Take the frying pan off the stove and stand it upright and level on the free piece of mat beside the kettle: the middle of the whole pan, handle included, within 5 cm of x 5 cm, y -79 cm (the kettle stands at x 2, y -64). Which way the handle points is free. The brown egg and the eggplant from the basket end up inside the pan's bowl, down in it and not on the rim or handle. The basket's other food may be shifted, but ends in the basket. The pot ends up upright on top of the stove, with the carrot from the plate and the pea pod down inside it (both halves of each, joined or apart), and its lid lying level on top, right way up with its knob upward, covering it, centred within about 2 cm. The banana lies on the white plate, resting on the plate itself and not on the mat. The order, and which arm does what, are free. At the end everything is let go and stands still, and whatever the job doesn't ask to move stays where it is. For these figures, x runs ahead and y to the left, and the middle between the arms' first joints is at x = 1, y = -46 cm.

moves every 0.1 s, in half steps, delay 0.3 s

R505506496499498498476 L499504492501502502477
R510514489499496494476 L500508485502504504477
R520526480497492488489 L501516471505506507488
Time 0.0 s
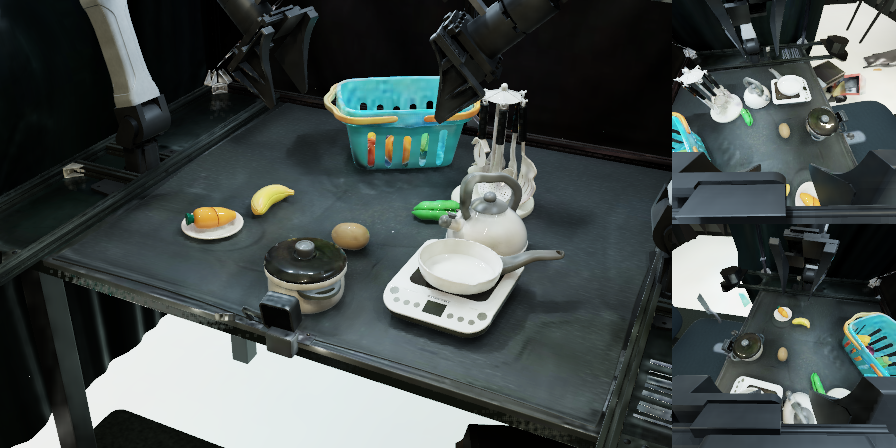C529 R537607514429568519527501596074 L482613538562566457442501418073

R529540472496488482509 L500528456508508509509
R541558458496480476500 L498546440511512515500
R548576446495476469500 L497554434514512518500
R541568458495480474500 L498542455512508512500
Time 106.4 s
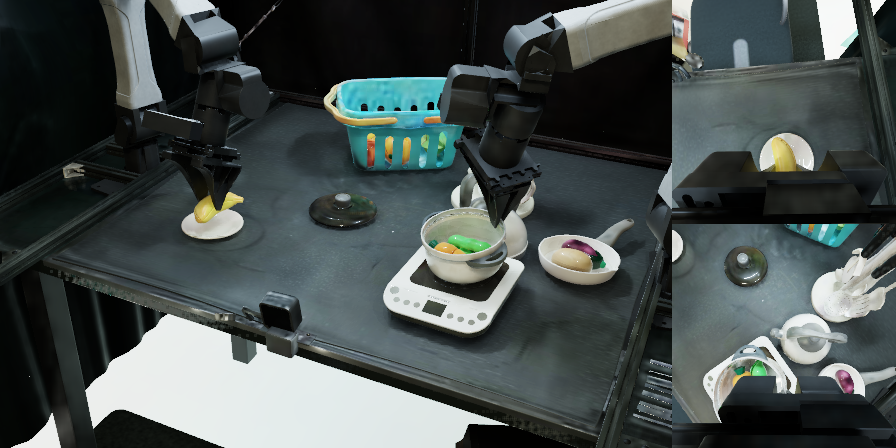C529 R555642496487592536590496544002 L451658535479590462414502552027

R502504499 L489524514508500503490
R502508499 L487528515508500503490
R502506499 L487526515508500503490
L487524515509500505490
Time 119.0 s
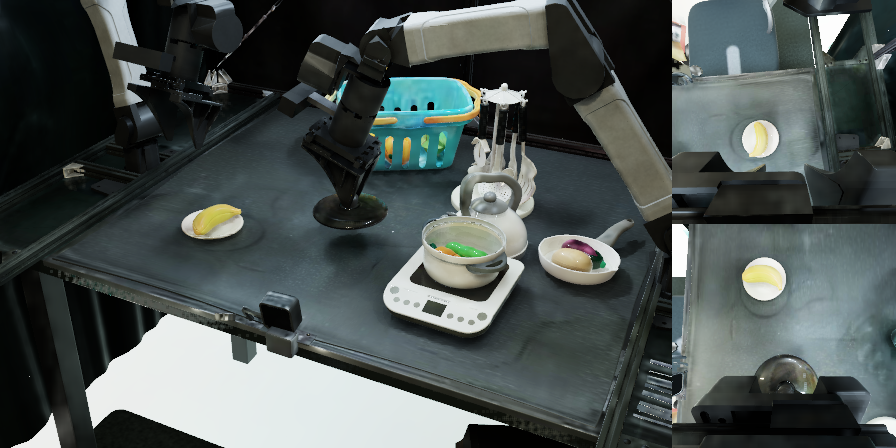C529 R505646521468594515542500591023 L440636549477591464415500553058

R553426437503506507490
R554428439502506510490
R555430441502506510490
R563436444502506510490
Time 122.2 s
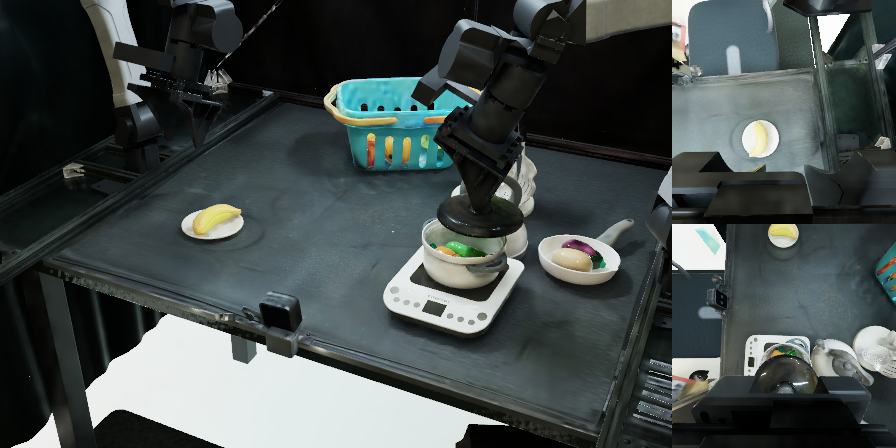C529 R548630487466592518545499589023 L440636549477591464415500553058

R494500501
R486502504
R478508510
R469514514
R467522510
R474526511
R481526511
R489526509
R497532508499498494490
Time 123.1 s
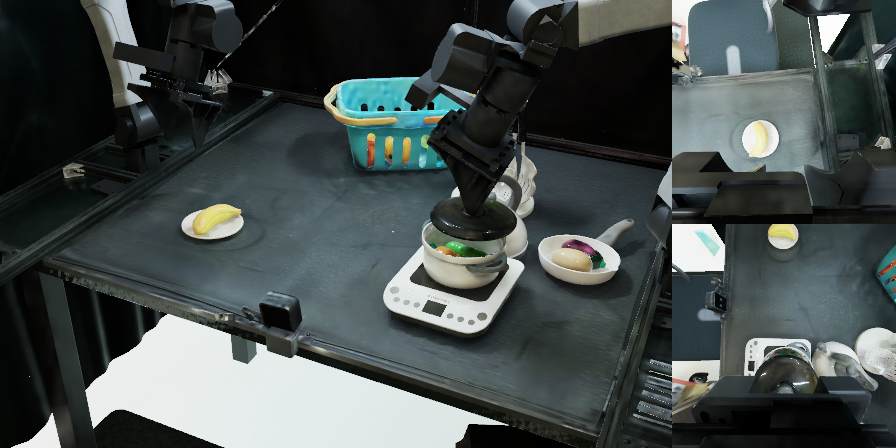C529 R546631488465592518545500589023 L440636549477591464415500553058

R499536507499496494490
R499534507499498494490
R499532507499498494490
R499532507499498494490
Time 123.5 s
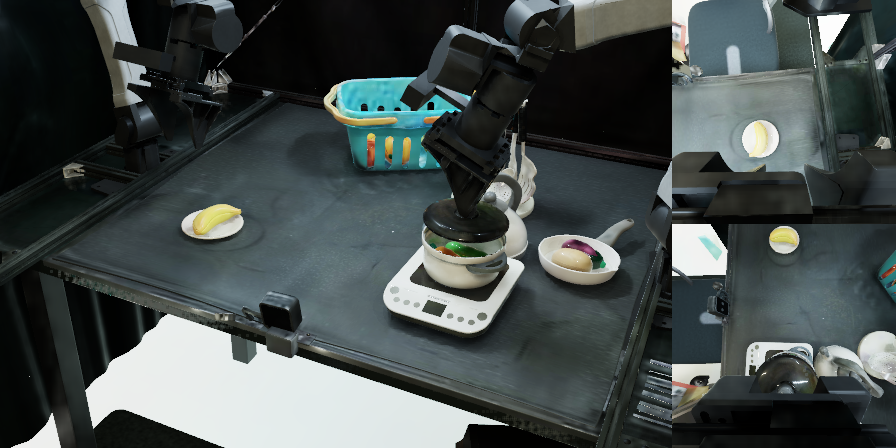C529 R543633488463591518545501589023 L440636549477591464415500553058

R499528507499498494490
R501524506499498494490
R499522507499498494490
R499522507499498494490
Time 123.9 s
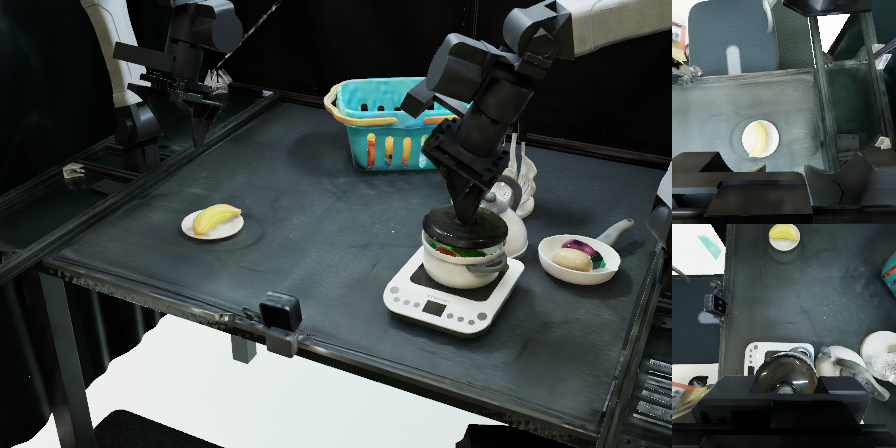C529 R543635488463591518545501589023 L440636549477591464415500553058

R499520507499498494490
R499520507499498494490
R500518504498496495490
R500510500
R499504498
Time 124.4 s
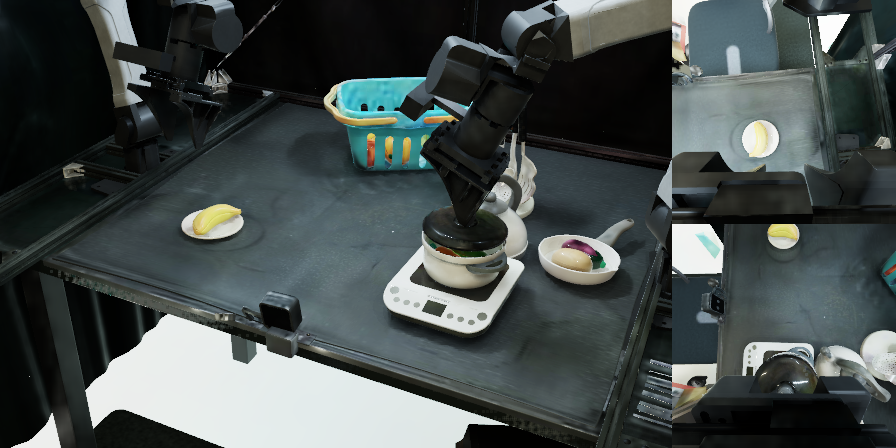C529 R543636489464591518545500589023 L440636549477591464415500553058

hold
hold
hold
hold
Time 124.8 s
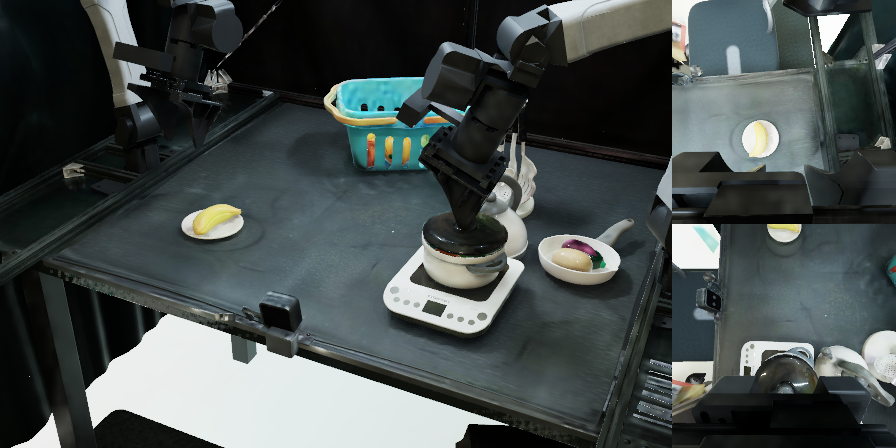C529 R543638489466592517544500590023 L440636549477591464415500553058

R500500500501502502522
R500500500501502502522
R500500500500502500521
hold
hold
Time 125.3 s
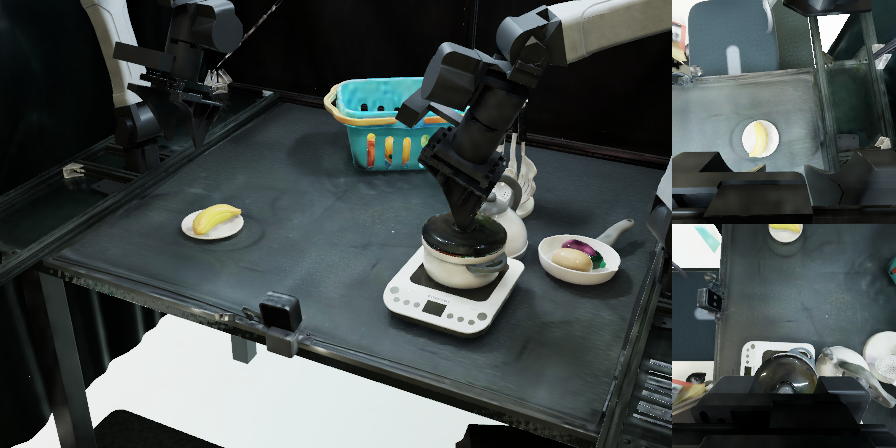C529 R543638489466592517544500590023 L440636549477591464415500553058

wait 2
R493482499502502504500
R484466498501500508500
R484456498501500508500
R480446500500500511500
R487442499501500508500
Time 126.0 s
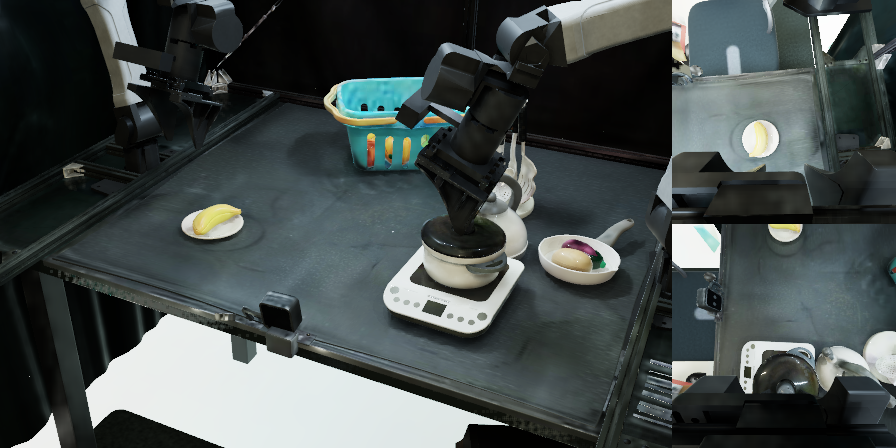C529 R543638489466593517544500590045 L440636549477591464415500553058

R492438497501500506500
R510434489501500506500
R524436481501500506500
R531446480501502506500
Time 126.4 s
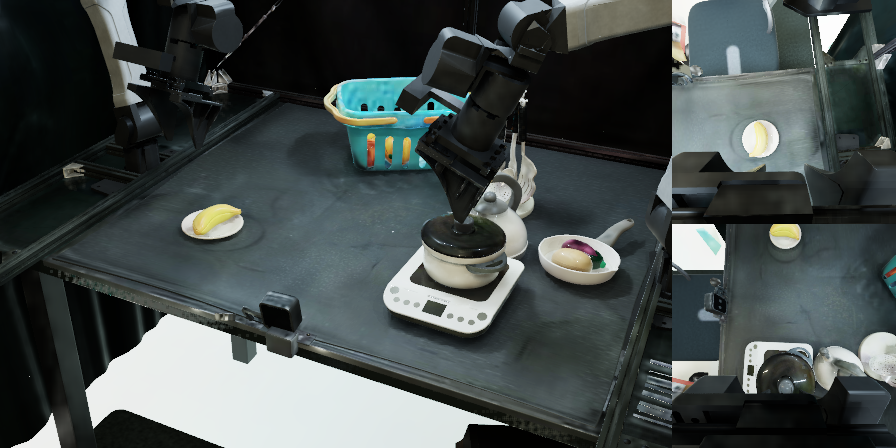C529 R543632489465592517544500590045 L440636549477591464415500553058

R522446481500502511500
R514450487501502513500
R510456489501502513500
R509460490501500513500
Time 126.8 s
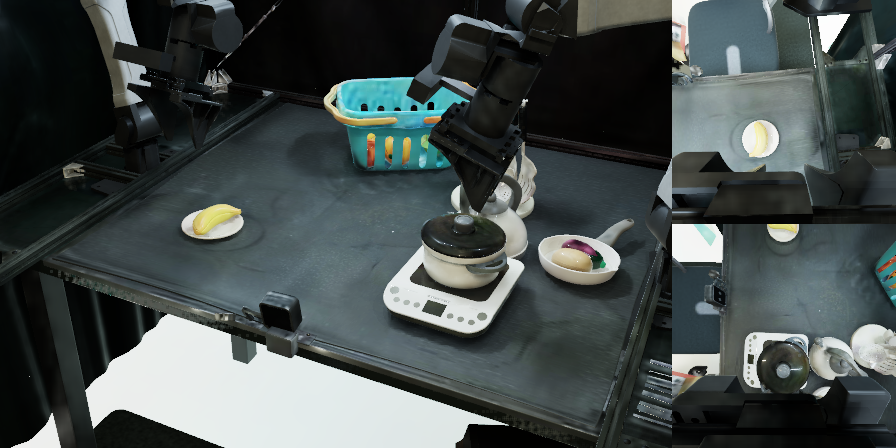C529 R549628487470594517544498590045 L440636549477591464415500553058

R509460492501500513500
R509460492500500511500
R511462491500500511500
R506464493500500511500
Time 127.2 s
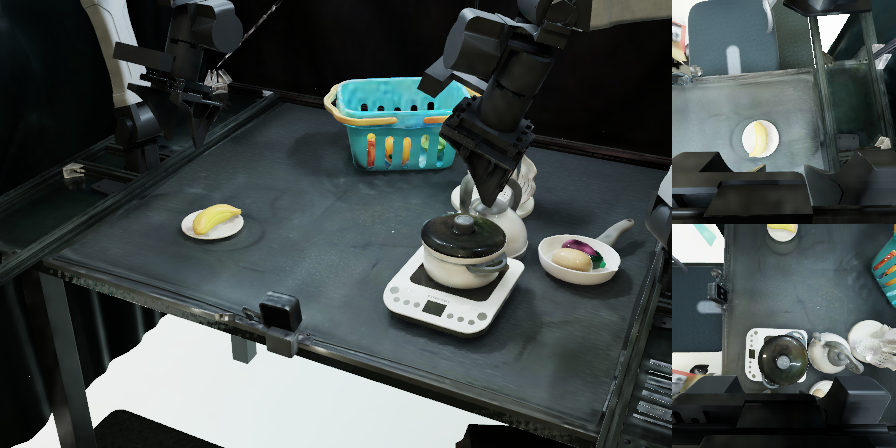C529 R551626486470594517544498590045 L440636549477591464415500553058

R502466495501500513500
R498468496501500513500
R497468497501500513500
R497470497500500511500
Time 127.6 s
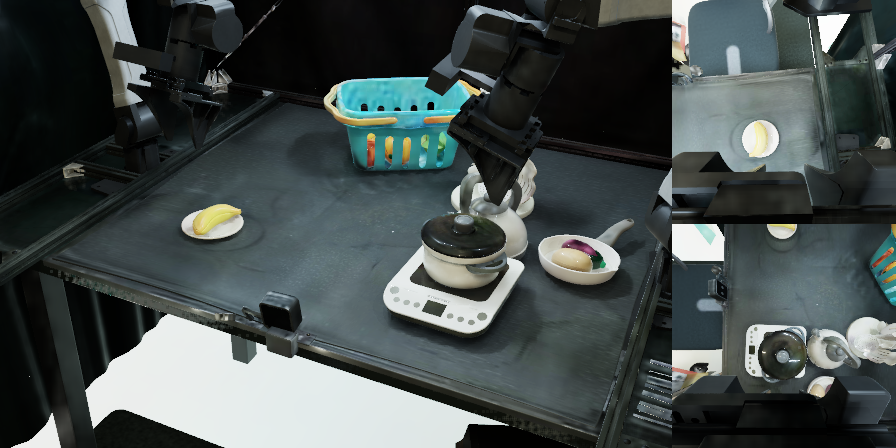C529 R554625485471594517544497590045 L440636549477591464415500553058

R497470497500500511500
R497474497500500511500
R497482499501500506500
R498494501
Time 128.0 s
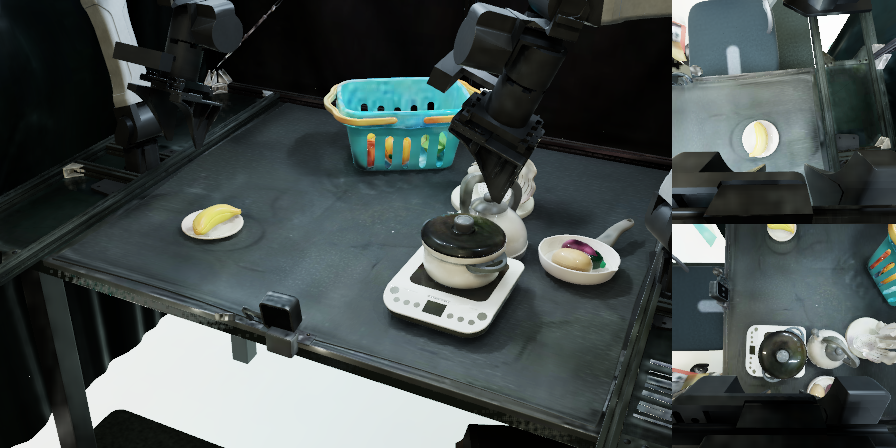C529 R554624485470594518545498589045 L440636549477591464415500553058

R500500500
hold
hold
hold
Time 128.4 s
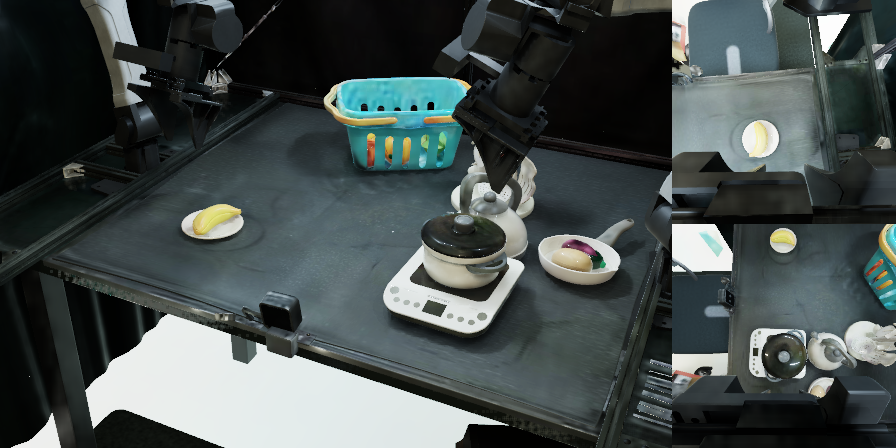C529 R553620485465592518545500589045 L440636549477591464415500553058

hold
hold
hold
hold
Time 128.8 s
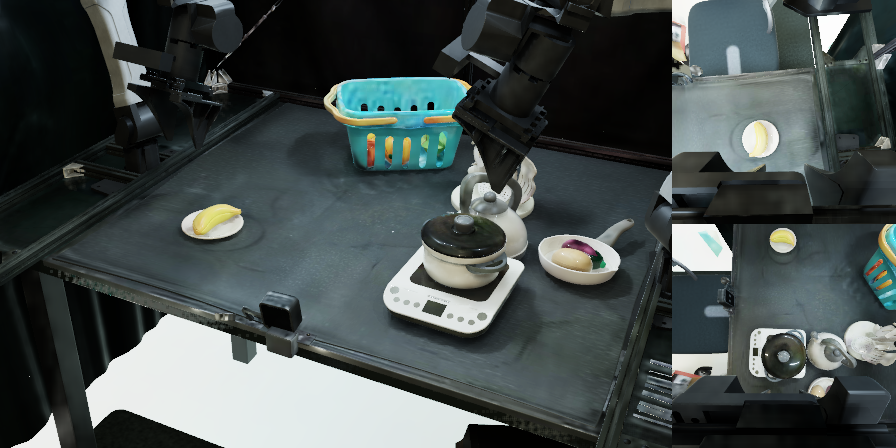C529 R553620485465592518545500589045 L440636549477591464415500553058

hold
hold
hold
hold
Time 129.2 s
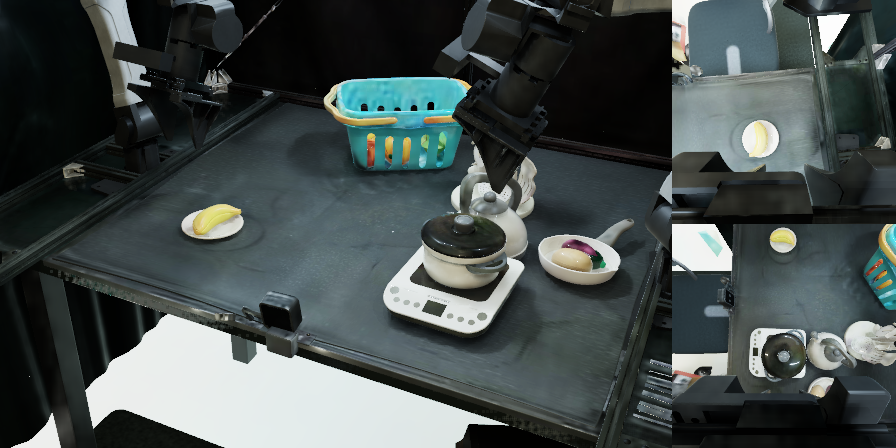C529 R553620485465592518545499589045 L440636549477591464415500553058

hold
hold
hold
hold
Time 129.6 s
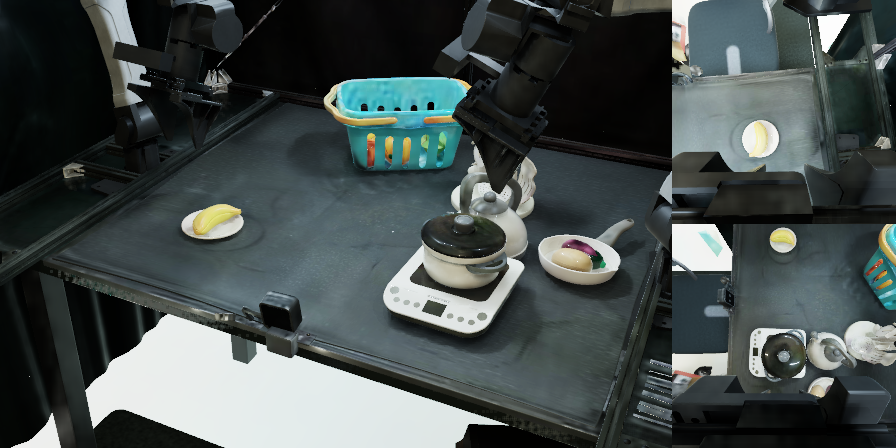C529 R553620485465592518545499589045 L440636549477591464415500553058

done
